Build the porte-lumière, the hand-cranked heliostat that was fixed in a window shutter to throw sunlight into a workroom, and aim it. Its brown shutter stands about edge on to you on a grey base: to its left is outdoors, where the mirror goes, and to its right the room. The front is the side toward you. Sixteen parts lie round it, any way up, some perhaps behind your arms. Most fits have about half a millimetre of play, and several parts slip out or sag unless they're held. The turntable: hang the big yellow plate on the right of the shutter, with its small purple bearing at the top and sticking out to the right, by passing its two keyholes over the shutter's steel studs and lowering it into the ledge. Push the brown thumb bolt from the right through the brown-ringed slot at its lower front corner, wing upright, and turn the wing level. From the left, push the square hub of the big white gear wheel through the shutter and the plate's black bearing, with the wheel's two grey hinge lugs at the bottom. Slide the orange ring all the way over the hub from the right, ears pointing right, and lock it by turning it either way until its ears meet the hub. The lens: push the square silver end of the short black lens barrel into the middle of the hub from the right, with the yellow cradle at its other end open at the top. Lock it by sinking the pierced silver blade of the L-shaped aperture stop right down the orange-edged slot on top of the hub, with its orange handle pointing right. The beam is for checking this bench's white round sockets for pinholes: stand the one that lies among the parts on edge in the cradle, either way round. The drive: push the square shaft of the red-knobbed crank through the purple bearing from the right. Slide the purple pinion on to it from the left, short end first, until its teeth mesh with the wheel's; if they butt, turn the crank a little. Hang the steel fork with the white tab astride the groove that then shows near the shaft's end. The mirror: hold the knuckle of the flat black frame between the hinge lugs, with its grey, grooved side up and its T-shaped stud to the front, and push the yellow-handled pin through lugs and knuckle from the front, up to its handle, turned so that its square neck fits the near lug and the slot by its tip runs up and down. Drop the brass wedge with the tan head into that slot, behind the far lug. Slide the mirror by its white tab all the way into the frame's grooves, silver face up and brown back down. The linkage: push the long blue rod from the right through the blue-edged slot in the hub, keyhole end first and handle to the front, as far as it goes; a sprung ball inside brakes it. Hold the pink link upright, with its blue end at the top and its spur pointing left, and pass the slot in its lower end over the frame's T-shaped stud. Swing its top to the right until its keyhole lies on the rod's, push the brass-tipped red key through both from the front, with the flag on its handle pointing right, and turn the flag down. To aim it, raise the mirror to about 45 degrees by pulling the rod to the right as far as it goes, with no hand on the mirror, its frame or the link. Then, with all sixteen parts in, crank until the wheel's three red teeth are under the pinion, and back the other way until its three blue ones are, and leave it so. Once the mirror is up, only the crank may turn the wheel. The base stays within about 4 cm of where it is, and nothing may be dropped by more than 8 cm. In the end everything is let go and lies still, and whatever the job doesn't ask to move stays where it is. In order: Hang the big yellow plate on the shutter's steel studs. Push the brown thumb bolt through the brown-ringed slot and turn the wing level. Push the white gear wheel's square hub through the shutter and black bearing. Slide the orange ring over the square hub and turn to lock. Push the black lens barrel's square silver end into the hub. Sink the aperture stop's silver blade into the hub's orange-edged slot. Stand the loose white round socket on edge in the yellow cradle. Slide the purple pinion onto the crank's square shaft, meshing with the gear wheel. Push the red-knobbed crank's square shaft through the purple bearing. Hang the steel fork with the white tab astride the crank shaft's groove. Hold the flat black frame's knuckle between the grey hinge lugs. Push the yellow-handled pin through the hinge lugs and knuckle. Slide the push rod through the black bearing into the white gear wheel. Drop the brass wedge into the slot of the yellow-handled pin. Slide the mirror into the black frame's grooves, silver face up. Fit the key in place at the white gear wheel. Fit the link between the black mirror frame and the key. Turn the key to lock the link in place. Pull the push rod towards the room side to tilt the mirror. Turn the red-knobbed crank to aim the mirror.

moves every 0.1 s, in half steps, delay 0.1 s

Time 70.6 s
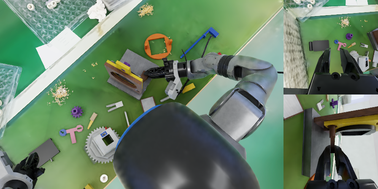C579 R504674305405530496470406515008e572626291 L430646241486583554583480553020e460610187

R500500494510500521494
R501500493512500523494
R501500493512498523494
R499500493512498523494
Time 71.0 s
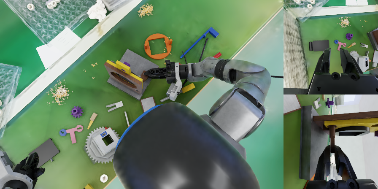C579 R504674305401517498483402508008e569630290 L430646241486583554583480553020e460610187

R499502493512498523494
R499502493512498523494
R500500492512498523494
R500500500500500500494
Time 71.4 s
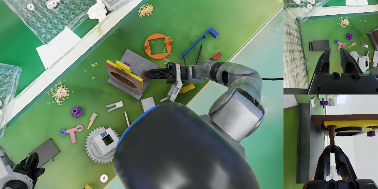C579 R504673305400503498497400503008e566633289 L430646241486583554583480553020e460610187

R500500500500500500493
R501492496492498503494
R503494497493500507494
R501494496496500504494
